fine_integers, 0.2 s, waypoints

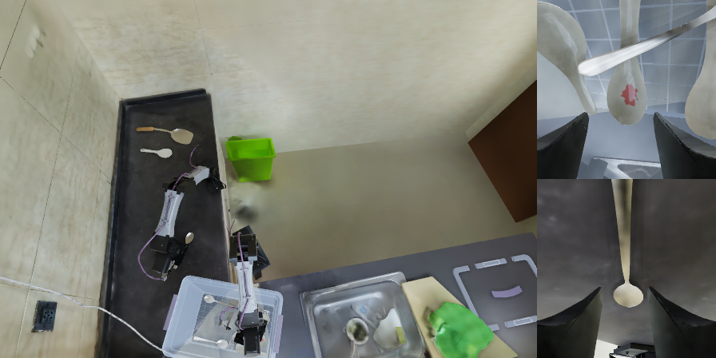R 273 76 27, -2 -7 -100, 62 -78 4, 42. L 139 589 48, 16 19 -97, -73 -63 -25, 61. Camera 81 564 1363, -23 -40 -89, -87 49 0
27261,7553,2725,29066,10195,-591,4204,13937,58856,4806,-26360,12005,-1004,6116

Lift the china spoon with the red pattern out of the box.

26600,6917,-392,29121,10185,-659,4220,13717,58532,1315,-27013,12405,-1035,6190
